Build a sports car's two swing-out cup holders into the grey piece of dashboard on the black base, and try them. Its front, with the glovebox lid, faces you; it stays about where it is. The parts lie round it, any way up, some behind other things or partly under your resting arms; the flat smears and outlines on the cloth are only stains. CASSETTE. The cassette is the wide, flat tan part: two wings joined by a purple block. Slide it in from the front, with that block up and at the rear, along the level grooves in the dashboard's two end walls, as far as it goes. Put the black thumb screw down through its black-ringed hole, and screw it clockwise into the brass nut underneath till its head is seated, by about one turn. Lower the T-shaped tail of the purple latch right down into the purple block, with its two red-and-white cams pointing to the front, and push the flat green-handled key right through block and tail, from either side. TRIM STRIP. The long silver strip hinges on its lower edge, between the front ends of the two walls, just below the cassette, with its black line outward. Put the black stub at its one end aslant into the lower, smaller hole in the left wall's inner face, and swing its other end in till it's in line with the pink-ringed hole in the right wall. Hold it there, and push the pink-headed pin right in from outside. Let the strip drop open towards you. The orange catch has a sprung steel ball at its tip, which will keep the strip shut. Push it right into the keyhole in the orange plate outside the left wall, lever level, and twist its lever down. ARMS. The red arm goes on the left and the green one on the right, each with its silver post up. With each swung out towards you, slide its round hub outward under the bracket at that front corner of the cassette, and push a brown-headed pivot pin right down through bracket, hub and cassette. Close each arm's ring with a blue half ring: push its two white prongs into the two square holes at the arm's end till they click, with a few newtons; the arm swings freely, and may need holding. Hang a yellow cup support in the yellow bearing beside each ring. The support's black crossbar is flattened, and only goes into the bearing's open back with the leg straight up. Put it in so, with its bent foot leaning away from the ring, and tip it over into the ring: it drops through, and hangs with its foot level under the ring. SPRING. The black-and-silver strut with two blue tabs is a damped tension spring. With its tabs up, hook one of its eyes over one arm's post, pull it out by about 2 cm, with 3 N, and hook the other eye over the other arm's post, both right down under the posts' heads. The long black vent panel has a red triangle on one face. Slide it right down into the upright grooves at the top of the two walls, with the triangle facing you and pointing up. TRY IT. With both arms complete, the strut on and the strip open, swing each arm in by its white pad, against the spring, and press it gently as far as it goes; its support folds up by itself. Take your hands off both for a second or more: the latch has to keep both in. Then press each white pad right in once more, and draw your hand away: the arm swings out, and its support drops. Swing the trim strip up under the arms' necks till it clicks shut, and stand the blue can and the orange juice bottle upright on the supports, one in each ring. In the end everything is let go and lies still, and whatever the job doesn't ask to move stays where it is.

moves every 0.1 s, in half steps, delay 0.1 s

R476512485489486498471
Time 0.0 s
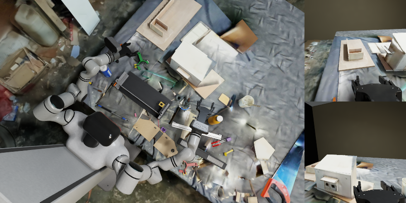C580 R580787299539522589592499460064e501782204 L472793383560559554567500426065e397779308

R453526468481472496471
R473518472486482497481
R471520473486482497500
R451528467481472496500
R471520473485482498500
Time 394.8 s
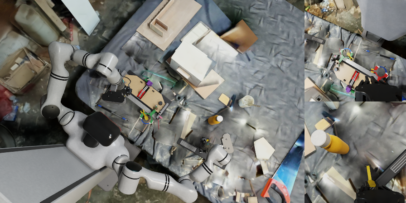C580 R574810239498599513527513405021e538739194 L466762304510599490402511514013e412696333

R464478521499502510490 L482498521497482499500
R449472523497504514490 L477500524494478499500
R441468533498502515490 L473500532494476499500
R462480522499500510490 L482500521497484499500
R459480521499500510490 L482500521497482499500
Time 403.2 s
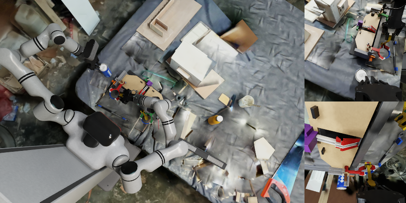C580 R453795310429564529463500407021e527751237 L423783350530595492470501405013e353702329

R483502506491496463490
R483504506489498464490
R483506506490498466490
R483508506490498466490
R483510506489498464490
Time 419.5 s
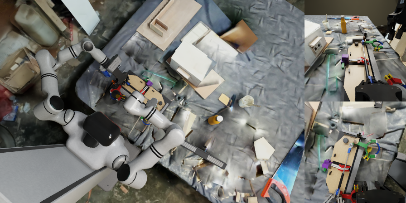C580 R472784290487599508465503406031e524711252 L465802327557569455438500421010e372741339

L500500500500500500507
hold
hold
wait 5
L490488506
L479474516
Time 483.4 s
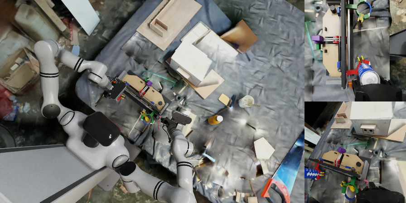C580 R521787274486589544590530469000e529687193 L441792314500600500438500422063e397690335

R539500499488472484540 L501440502
R545496504488466484539 L503462501
R544498502486466485519 L503486501
R544500502486468485506
R543500501486466485500e520526542
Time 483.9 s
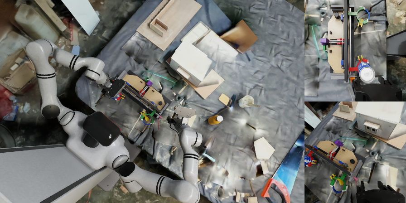C580 R532787274488594531598516490047e533691200 L442783314500600500438500422063e394686332

R545498500486466485500e518526543
R547502499483468485500 Le499488491
R545500500485468484500 Le499488491
R544498502486466485500
R548500500485466484500
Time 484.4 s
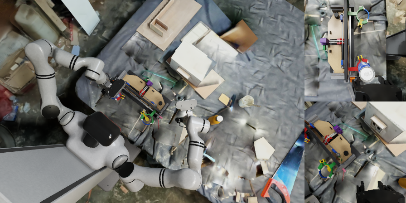C580 R544786274495599515598502520047e536696211 L442782314500600500438500422063e394685331

R546500501485466484500
R546498501485468484500
R548498500485468484500
R546498501486466485500
R548498500486468485500
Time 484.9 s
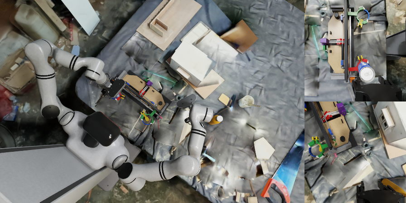C580 R557786274506600502586493550047e536698222 L442782314500600500438500422063e394685331

R549498502485468484500
R549498502485468484500
R547498503486468483500e499518524
R549498499486468483500e500518519
R550500497485468484500
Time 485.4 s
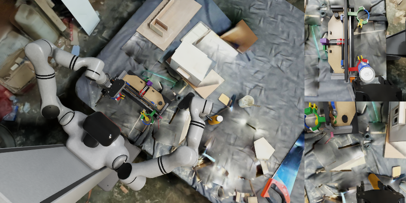C580 R569785275521598494565490575047e535701230 L442782314500600500438500422063e394685331

R551498498485468484500
R550496504486468483500
R550496504486468483500
R544496502486470485500
R537496502490474488500
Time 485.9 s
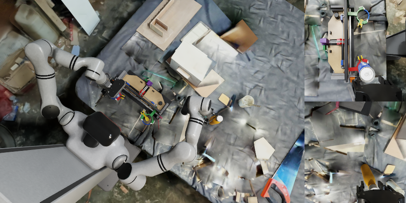C580 R582785275537592490538494592047e534703233 L442782314500600500438500422063e394685331

R533496503494480490500e507514496
R521498499496490493500e507514496
R516500495494492494500
R513500499494488494500
R517498501494490494500
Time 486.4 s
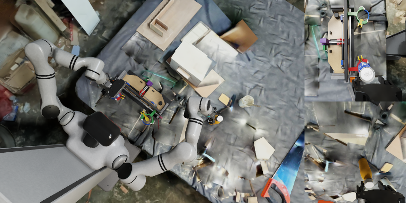C580 R588784275545589491524497597047e535705233 L442782314500600500438500422063e394685331

R518498498494490494500
R519498500497490495500
R516498499497490495500
R516496495497494495500
R506498498
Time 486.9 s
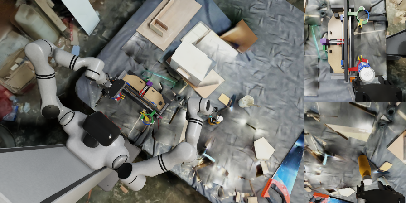C580 R592784276549587492516500599047e535706232 L442782314500600500438500422063e394685331

R503498498
R503498498
R503498498
R503498498
R505498497
R505498497
R503498498
R503496498
R503496498
R503496498
R503498498
R503498498
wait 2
R514514496
R522528493501502497500
R518528491
R511526495
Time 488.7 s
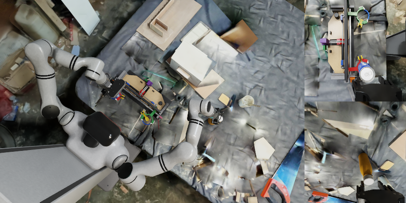C580 R595787275551586492515500599047e536708232 L442782314500600500438500422063e394685331

R512522497
R511522498
R504514500
R504512500
R506512498
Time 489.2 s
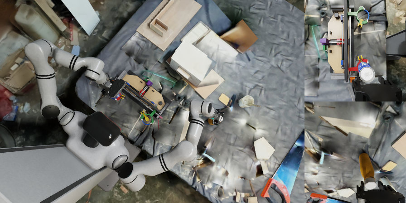C580 R597791274551586492516500599047e536711233 L442782314500600500438500422063e394685331

R508514497
R508514497e503520501
R506514498e503520501
R503510498498500501460
R500504500500500500460
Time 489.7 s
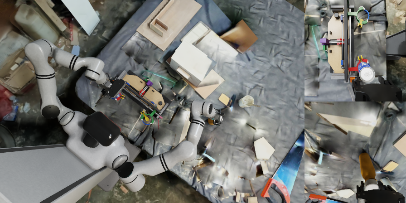C580 R599794274551586492515500599042e537713233 L442782314500600500438500422063e394685331

R498502501500500500465
R498502501500500500465
R498502501500500500465
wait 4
R498488501 L476500518
R497474502 L453500537
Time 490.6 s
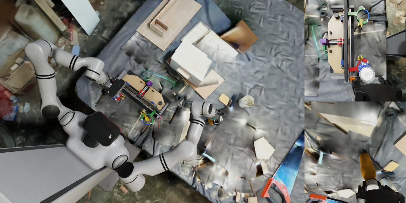C580 R599794274551586492515501599036e537713233 L441782315500600500437500422063e393684331

R498462501 L442500547
R501470502 L462500529
R476472496502504499490 L462502529
R450468492503508501490 L451502538
R442460492500508500490 L441500545
